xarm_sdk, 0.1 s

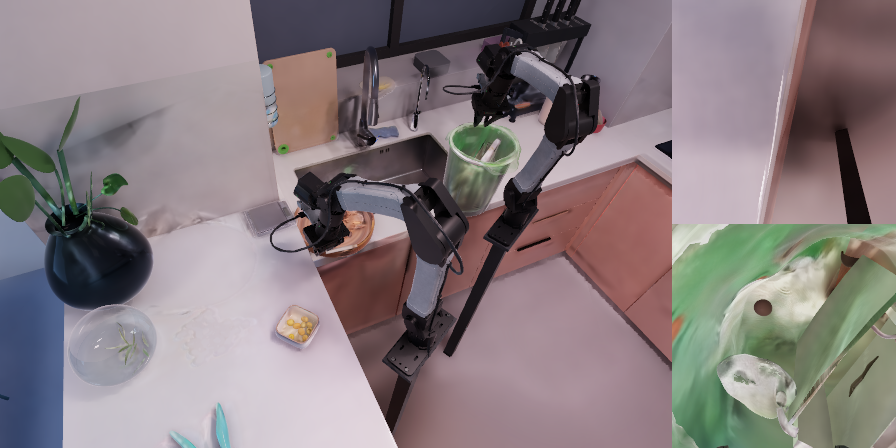R 232 -385 194, 17 -10 -98, -74 -67 -6, 29. L 322 256 101, 20 5 -98, -26 -96 -10, 29. Camera -139 727 969, 43 -49 -76, -75 -66 0
right.set_servo_cartesian([232.5, -385.1, 194.0, -176.7, -10.9, -48.4])
right.set_gripper_position(254)
left.set_servo_cartesian([322.2, 255.9, 100.6, -174.3, -10.1, -16.2])
left.set_gripper_position(251)

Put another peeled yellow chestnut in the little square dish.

right.set_servo_cartesian([235.6, -387.4, 195.9, -176.7, -10.9, -48.4])
right.set_gripper_position(250)
left.set_servo_cartesian([369.5, 212.4, 79.4, -169.7, -9.5, -39.0])
